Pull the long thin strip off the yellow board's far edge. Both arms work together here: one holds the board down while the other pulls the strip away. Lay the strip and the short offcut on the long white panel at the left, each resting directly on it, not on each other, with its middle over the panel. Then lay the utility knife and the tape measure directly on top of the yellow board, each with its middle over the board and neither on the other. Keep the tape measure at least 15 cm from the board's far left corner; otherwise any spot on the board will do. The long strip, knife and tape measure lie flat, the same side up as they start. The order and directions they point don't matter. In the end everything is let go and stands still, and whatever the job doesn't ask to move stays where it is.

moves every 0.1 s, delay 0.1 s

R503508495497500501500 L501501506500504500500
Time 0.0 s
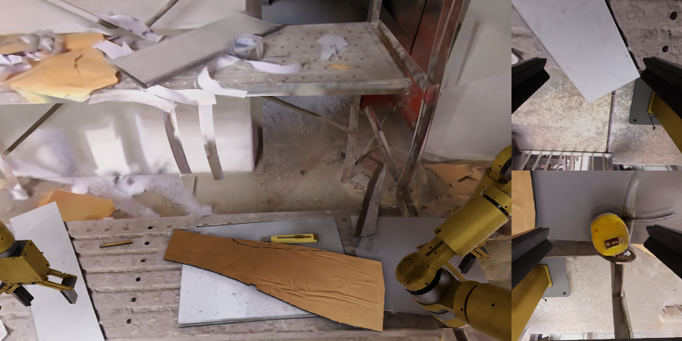C544 R612708365499600496600501500091e574655335 L373704346499600501600501505091e339657318

R507518488493500501500 L506501514501508498500
R511531481489500502500e507508499 L508503525502515498490e492487501
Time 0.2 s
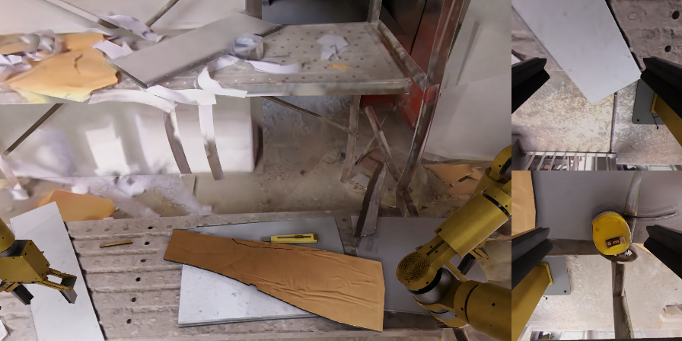C544 R612710364498600494600503500091e575655336 L373704348499600501600501501091e338657318

R514542475487500503500e512514498 L510505534502521498490e492484503
R510536478491501502500 L506505539503523498485
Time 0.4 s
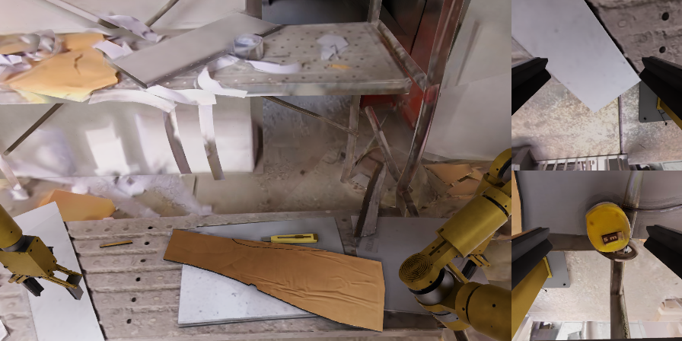C544 R615717361496599486600505501091e577657336 L375706353501600502599500486086e338655319

R509527484496501500500 L510506541503525497491
R505514492 L511506540503525497487
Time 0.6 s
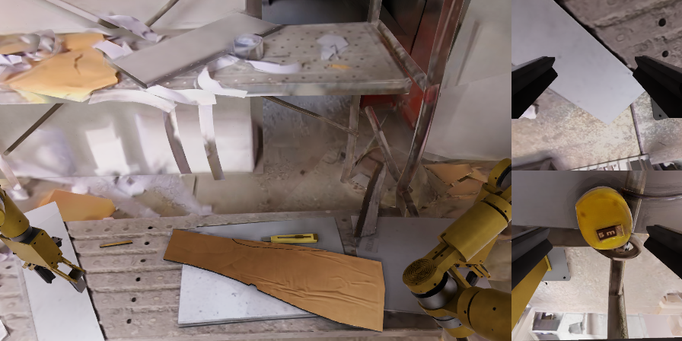C544 R617724357494598481600506500091e579660335 L376707361502600503594499467077e338653320

R503505496 L512506540503526497492
R502501498 L511505540502526497488
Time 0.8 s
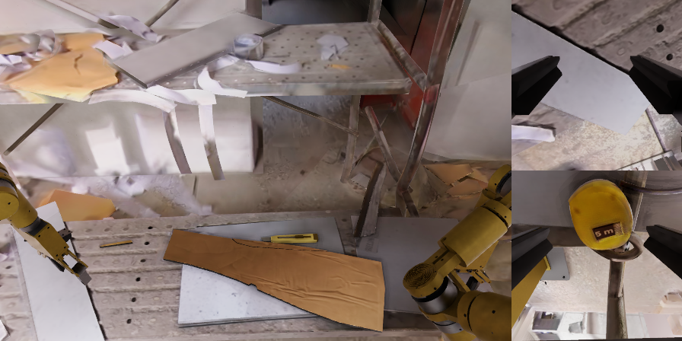C544 R617726356494598480600506500091e579662334 L377709369505600504586498448069e339652322

R501501498 L511505540502525497492
R501502498 L512504541503525496487
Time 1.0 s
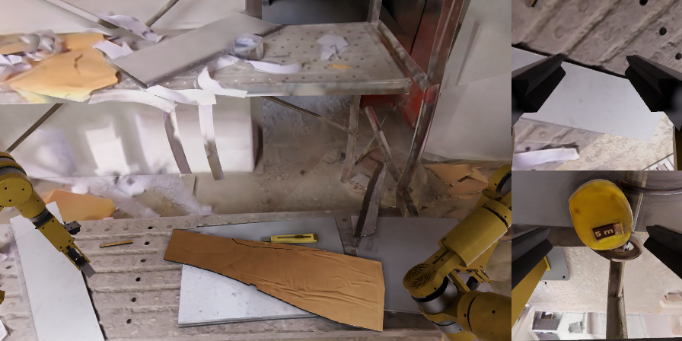C544 R617726356494598480600506500091e579662334 L379711377507600504573497432062e342650325

Re504506498 L512504541503526496492
Re504505498 L512504542503526497487
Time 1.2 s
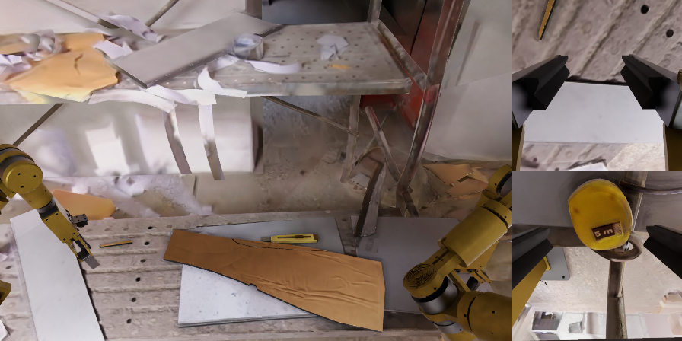C544 R617726355494598480600506500091e579662334 L381713385511599504557497418055e345648328

R502500499 L514504543503525497491
L514507543503523497487
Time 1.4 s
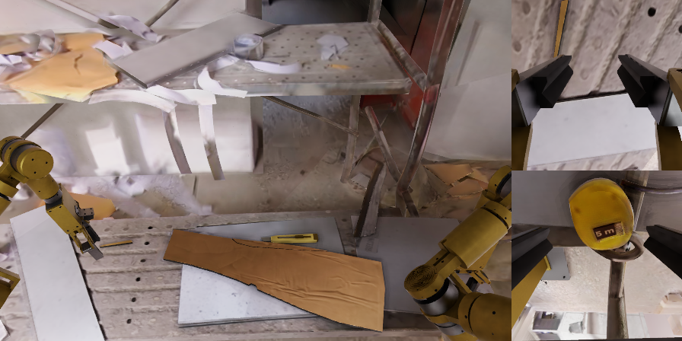C544 R617726355494598480600506500091e580663333 L382715394513599503539498408047e350645332

L514509542503521497493
L511511529502512498495
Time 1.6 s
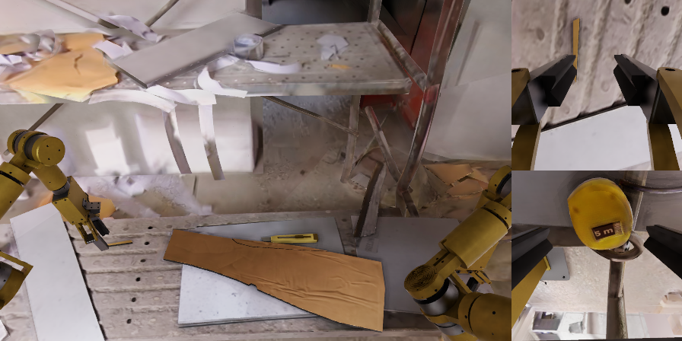C544 R617726355494598480600506500091e580663333 L384718402515599502522499402039e356641337

L510512518501503499500
L506508509
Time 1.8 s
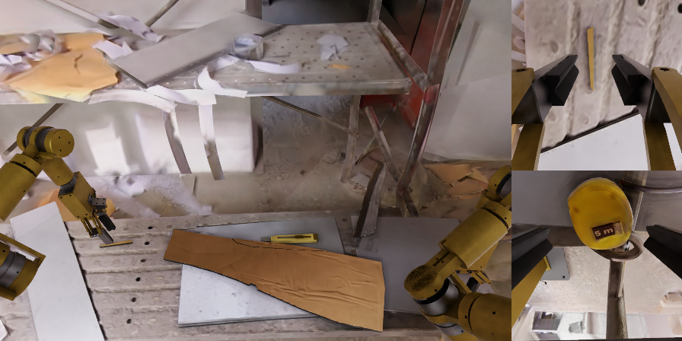C544 R617726355494598480600506500091e580663333 L385720407516599502516500401037e362638340

L505500504
L504497503
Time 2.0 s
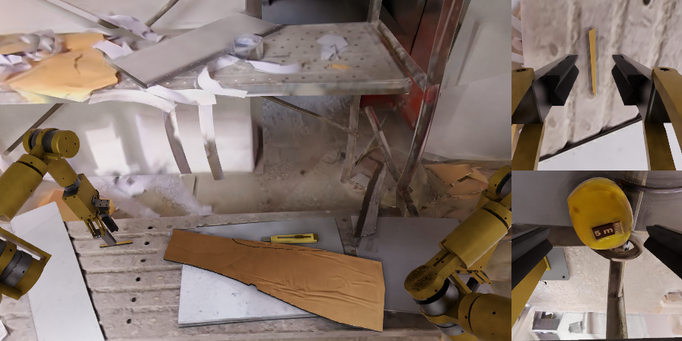C544 R617726355494598479600506500091e580663333 L386722408516599502515499401037e365638340

L504497503
L503497502
L503497502
L503498502
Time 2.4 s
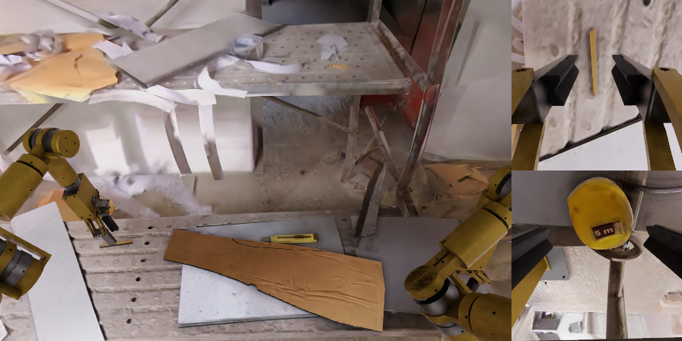C544 R617726355494598479600506500091e580663333 L386722408516599502515499401037e365638340

hold
hold
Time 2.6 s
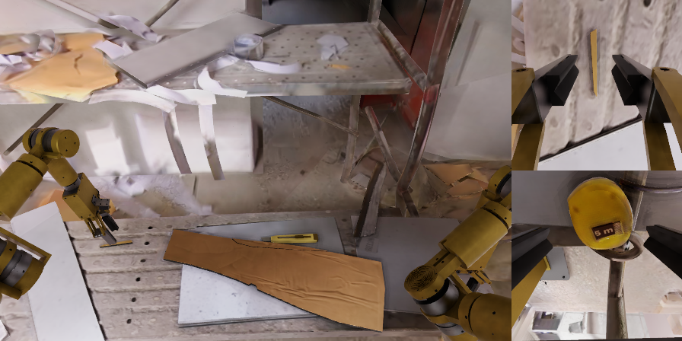C544 R617726355494598479600506500091e580663333 L386722408516599502515500401037e365638341

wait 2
R501510501 L501510501
R502519502 L502520502
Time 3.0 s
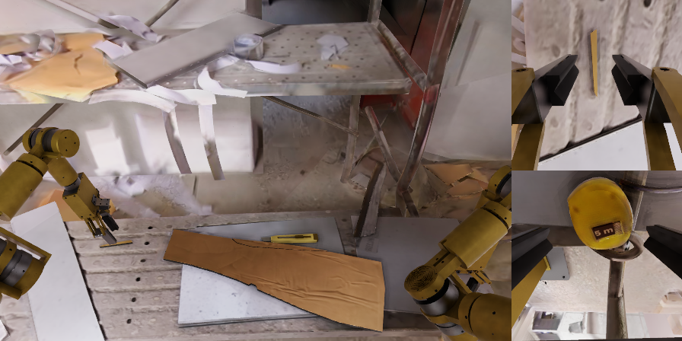C544 R618727356495598480600505500091e580663333 L386722409516599503515500401037e365638341

R501523499500501500500 L502525500
R500524498 L502525499
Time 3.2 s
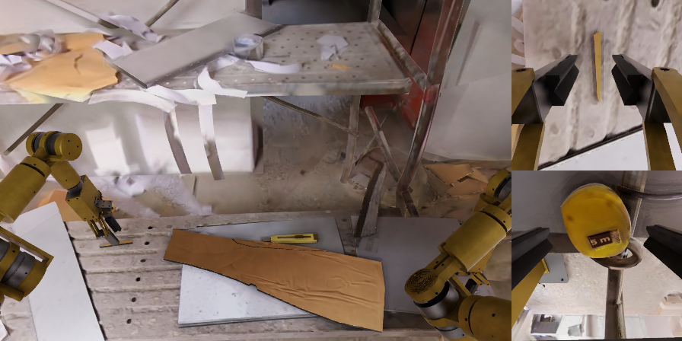C544 R618731356495598481600505499091e580665332 L387726410517599503515500401037e366639340

R499517498e509515492 L501517498499500500486
R499508498e511513494 L500508498499500499486
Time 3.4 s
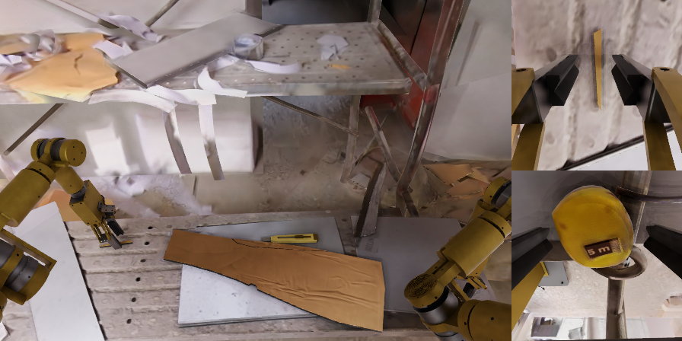C544 R618735356494598481600506498091e580667330 L387731409517599503515500401035e367641340

R504503498499500499460 L500503500500500499474
R502502499499500500460 L500501500500499500483
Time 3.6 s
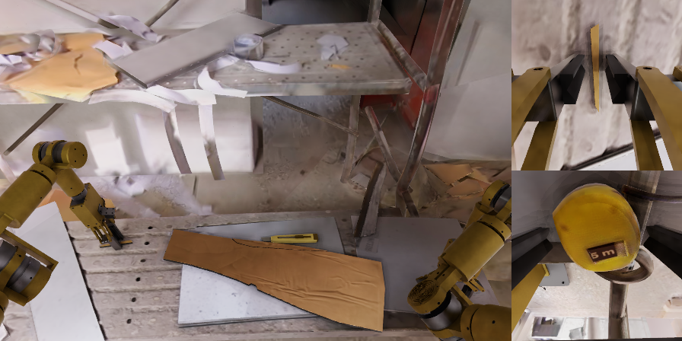C544 R618737356494598480600506498086e582670329 L387732409517599502515499401019e368641340

R500501500500500500469 L500500500500500500491
R500499500500500500479
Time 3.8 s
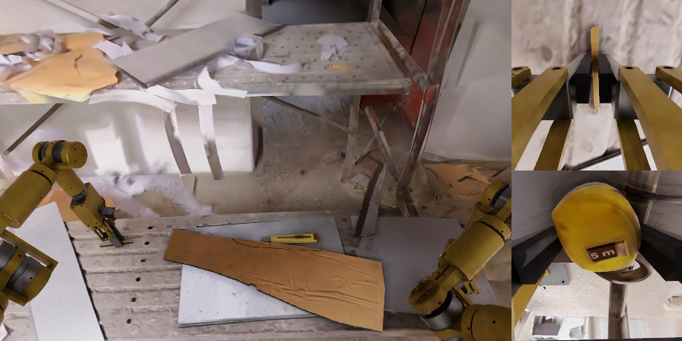C544 R618737356494598480600506498071e582670329 L387732409517599502515500401007e368641340

R500493500500500500479e505501501 L500491500
R500488500500500500479e505499503 L500482500
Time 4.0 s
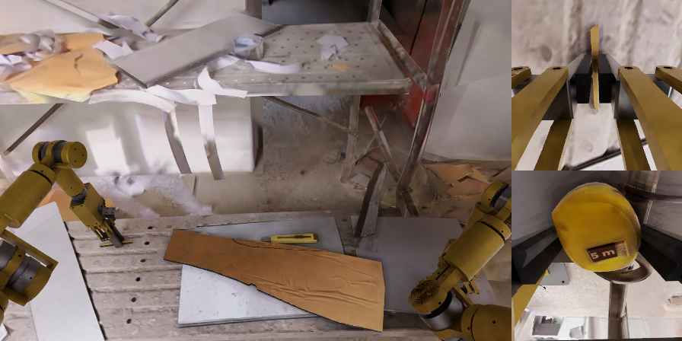C544 R618737355494598480600506498071e583670329 L387732409517599502515499401007e367641340

R502478501 L500478501
R501471500 L500478501500500500506
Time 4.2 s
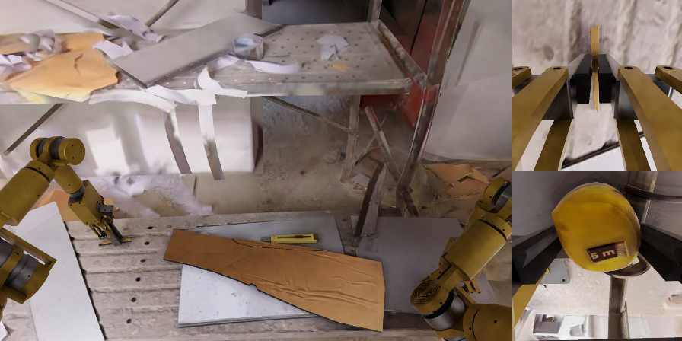C544 R618734355494598479600506498071e584670330 L387728409517599502515499401007e367640341

R501475503 L500486502
R501482503 L501495502
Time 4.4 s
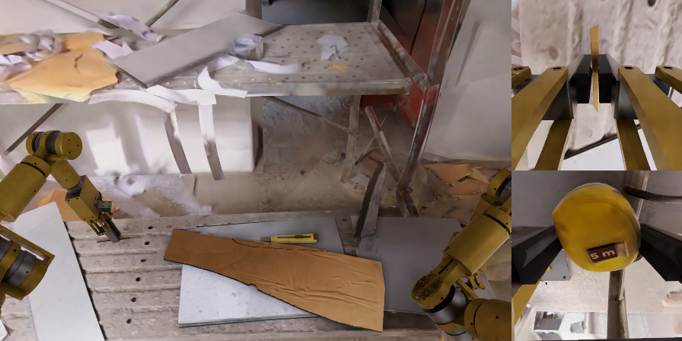C544 R618728355494598479600506498071e584668332 L387724409517599502515499401007e366638341

R501490501e493488506
R501497501e492491504
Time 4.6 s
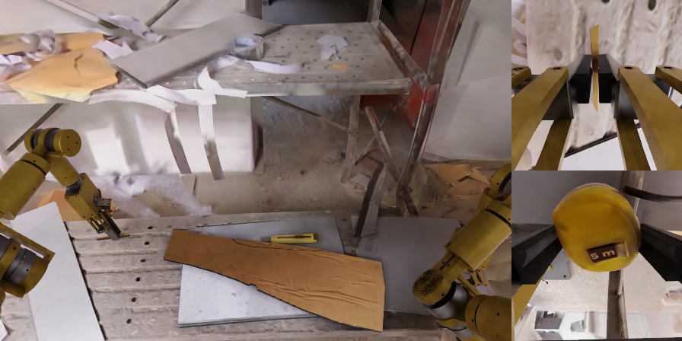C544 R619725355495598479600505498071e584666333 L387723410517598502515500401007e367637341

R496499501
hold
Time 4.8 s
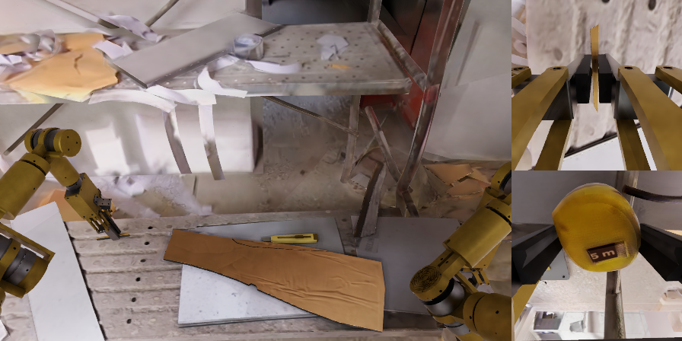C544 R619724355495598479600505498071e583664334 L387723410517598502515500401007e367637341

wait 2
R491500503500497500490 L498500496500496500500
R483500505500494500490 L495500492500492500500
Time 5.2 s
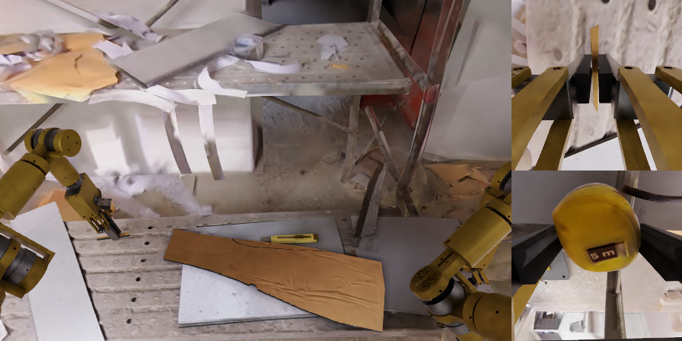C544 R618724355495598479600505499071e582664334 L387723409517598502517500401007e366638341

R467499510499488500490 L489501483500486500500
R454499514499484499490e463485491 L486501477500480501500
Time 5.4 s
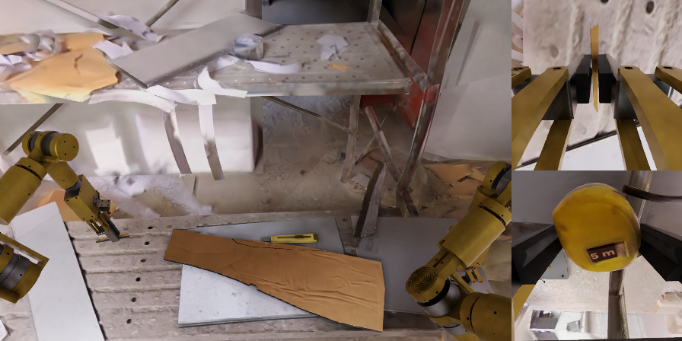C544 R614724357496598479600505504071e579663333 L387723407517598504525499403007e361641338

R443498516499481499490e459483488 L482502472500477501500
R436497518499479499490 L482502471501475500500
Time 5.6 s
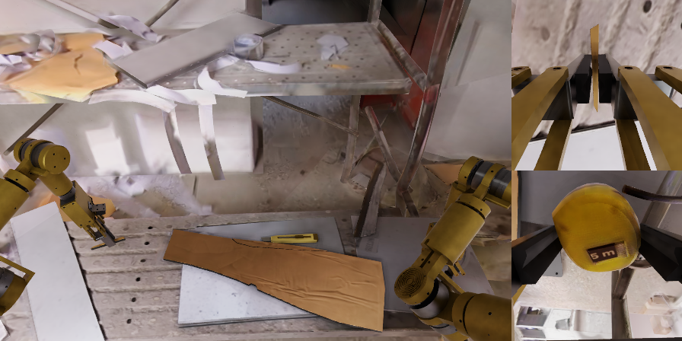C544 R604724360500598478599504516071e572661331 L384722402516599507541500409007e353646333

R437498518499478499490 L481503471500475500500
R436498518498477499490 L482502470500475501500
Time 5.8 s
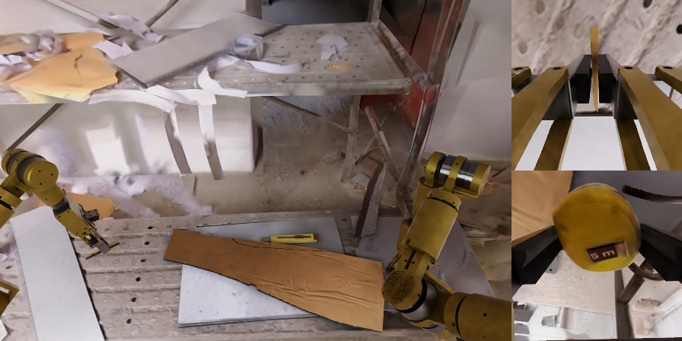C544 R591724363505597477595503531071e565657328 L381722396514598510558500419007e346650327

R437497518498478499490e487484499 L484501472500474501500
R437496518499478499490e493481504 L484502472500474500500
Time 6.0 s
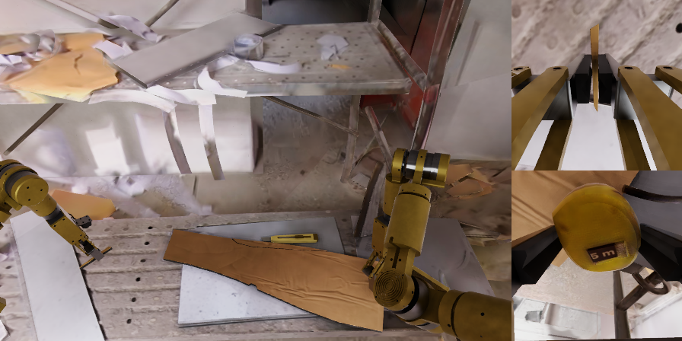C544 R578724367509597477589503546071e560653327 L378722391512598513574500432007e341653322

R448500517499480498490 L484502472500474500500
R451503516499482499490 L484501471500475501500
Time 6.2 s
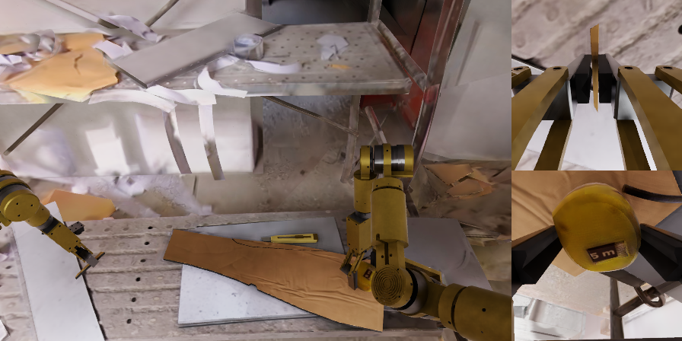C544 R566724371514597478581502559071e559649328 L375722385509598515586500449006e337656317

R469508509499489500490 L484501472500475501500
R487513503500495500490 L485501472500474500500
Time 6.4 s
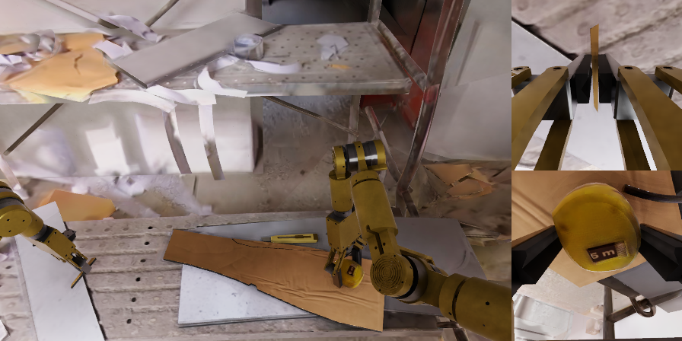C544 R556725373516596479574502568071e558643329 L372722379505598517595501467006e334657313

R496511501e509506504 L485501471500474500500
R499507499e510507505 L484501470499475500500
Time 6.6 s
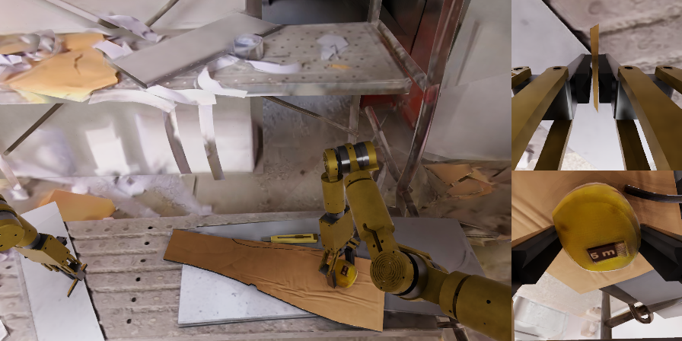C544 R553727374516597480572502570071e558642330 L369722374502598518599500488006e331659309

R506504502500500499520 L485504472499477500500
R503502500500500499520 L486507474500478501500
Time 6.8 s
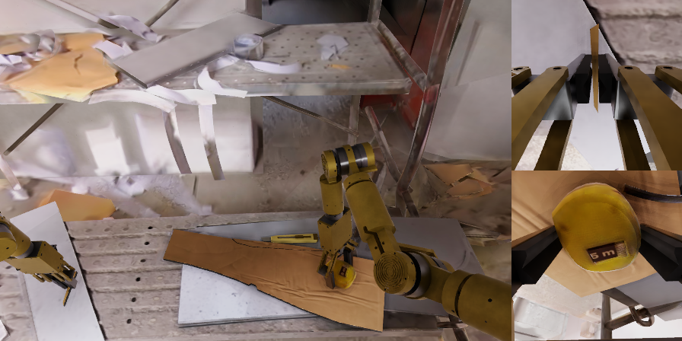C544 R554729374517597480572502570072e560644331 L366722368499598518600500507006e330660306

R501500500500500500517 L491513481500487501500
R500500500500500500505 L496518489500495500500
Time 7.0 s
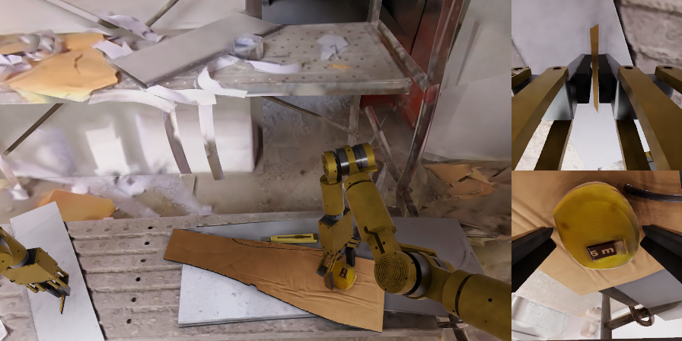C544 R554729374517597480572502570088e560644331 L364724363496598518598501521006e328662302

L497514494
Re508503504 L498508497e504507497
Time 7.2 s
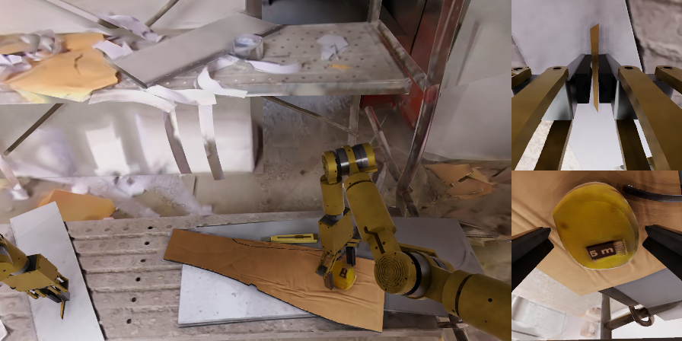C544 R554729374517597480572502570089e560644331 L363727361495598517597501524006e328663300

Re510503505 L499503499499500500519e505507500
R505500502 L502502499499500500519
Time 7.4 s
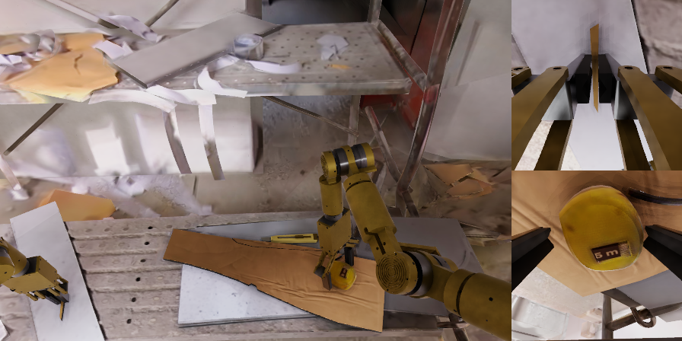C544 R553729374517597480572502570089e561645331 L362728361495598517597501525008e328664299

L501501500500499500514
R498500498
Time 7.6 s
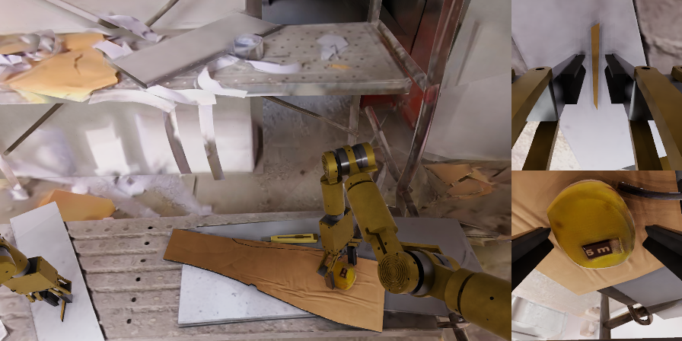C544 R555729375518596480572501570089e562645332 L363729361495598517597501525023e329665299

hold
hold
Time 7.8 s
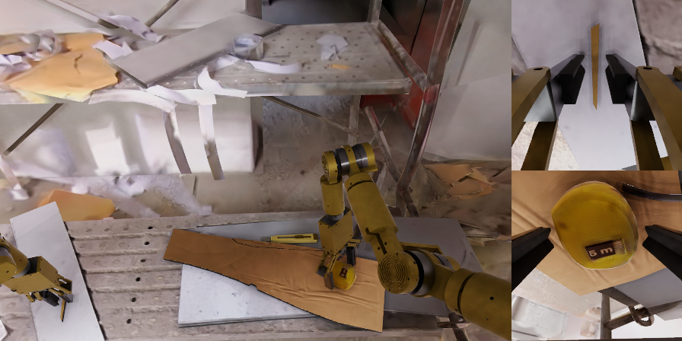C544 R554729374517596480572502570089e562645332 L363729361495598517597501525023e329665299

hold
hold
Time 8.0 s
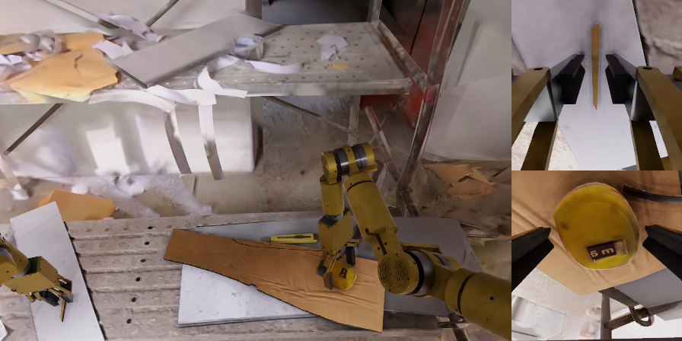C544 R554729374517597480572502570089e562645332 L363729361495598517597501525023e329665299

hold
hold
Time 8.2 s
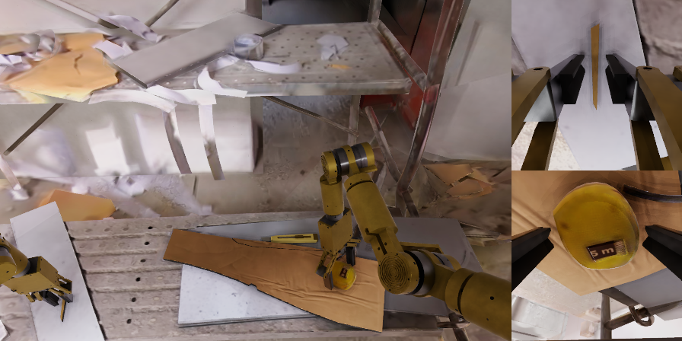C544 R554729374517597480572502570089e562645332 L363729361495598517597501525023e329665299

R500490500 L500491500
R500481501 L500483500
R492473512503494504496 L514474508502505500500
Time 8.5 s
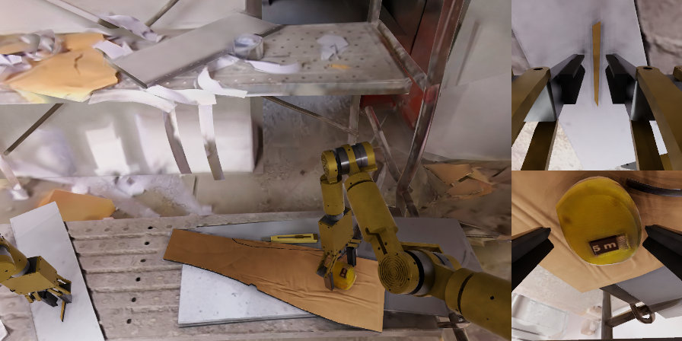C544 R554727373517596479572502569089e562645332 L363727360494599516597501525023e329664301

R484468522505489509500 L526469513503509501500
R476478532508485513488 L545477521505514501505
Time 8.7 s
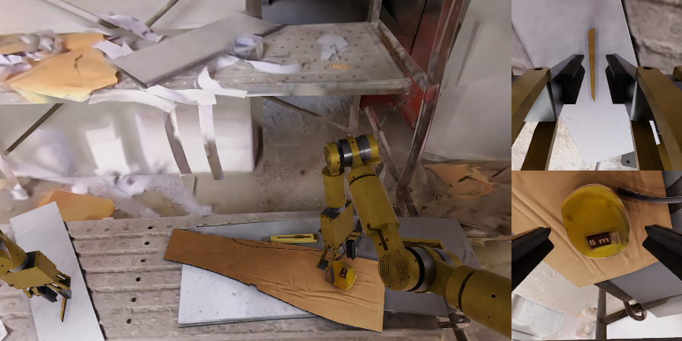C544 R552721377514597482567503574088e562643332 L365721362494598517598502521023e331663305

R472489538511481515490e511507504 L557487526506518501505
R472494538511480516486e515512505 L562492525506520501506
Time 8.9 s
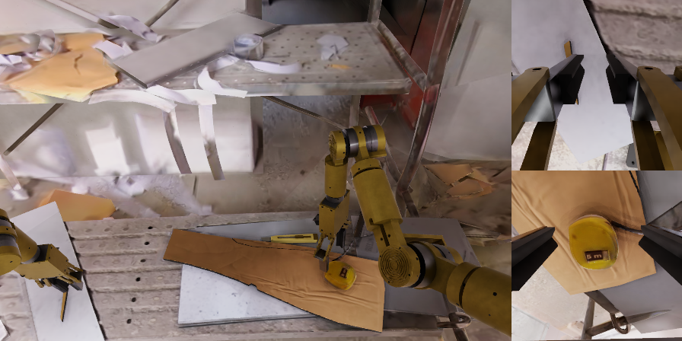C544 R545716384505599490556505583080e563642333 L375718366495598521599502510025e337663311

R476497538511480515492 L562492524506520502500
R474496537510480516487 L562492523506519502506e542502526
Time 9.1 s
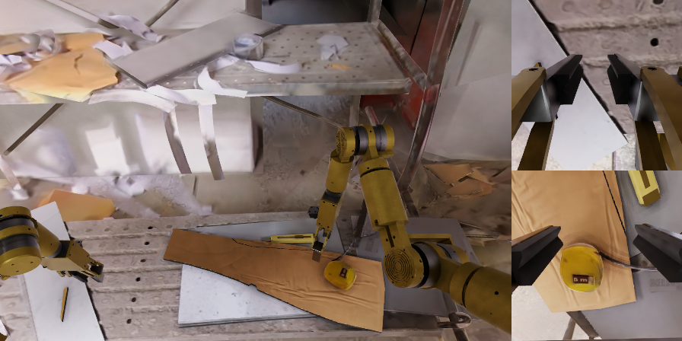C544 R539715392494600499541504591072e566644334 L387716371498597526600504496028e344663318

R473496537510480516492 L562492524506519502505e541501523
R475499536509482515488 L563493523505519501506
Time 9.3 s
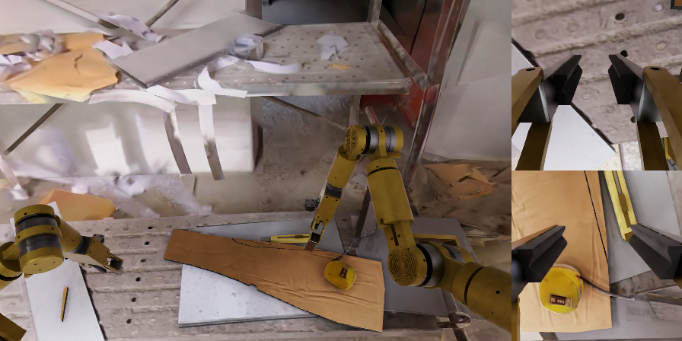C544 R532714400481598505526500597064e568645336 L400715377500595530598506482031e352663323

R475502535508483514492 L562492523505519501500
R484509524505490508494 L556492521505518502505
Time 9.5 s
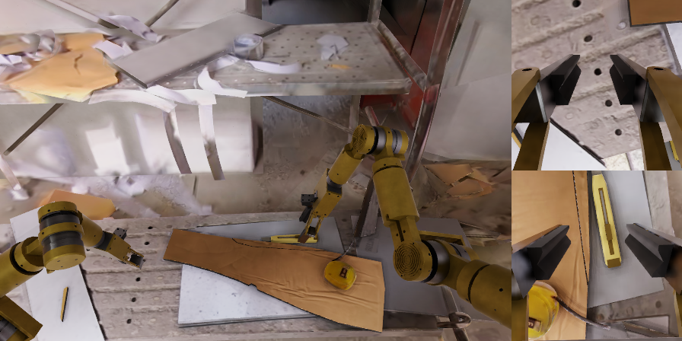C544 R526715408469595507512496599057e571644338 L412714382503594533595508468033e359662327

R492515513501497503500 L551493520505516502500
R496510505 L537495514504511501500
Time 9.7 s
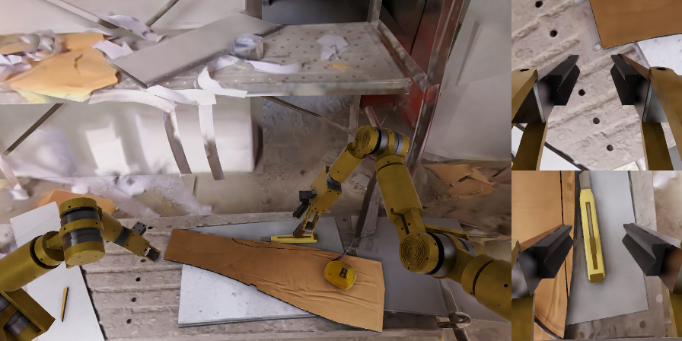C544 R524717412465593508507494600054e574642340 L424712386506593536589511457035e365661331

L525496509502507500500
L511498504501503500500
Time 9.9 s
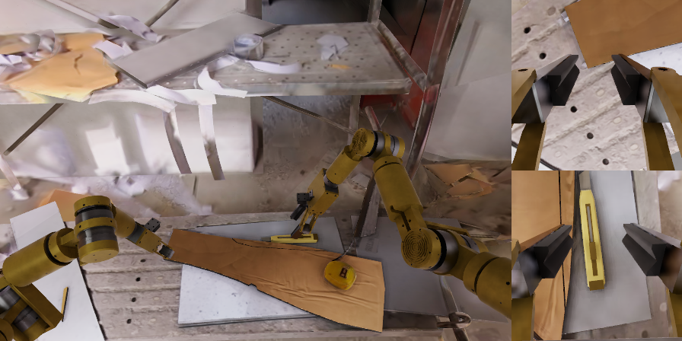C544 R523719413464593507506494600054e574641341 L431712389509592538586512450036e369660333

L503499501
hold
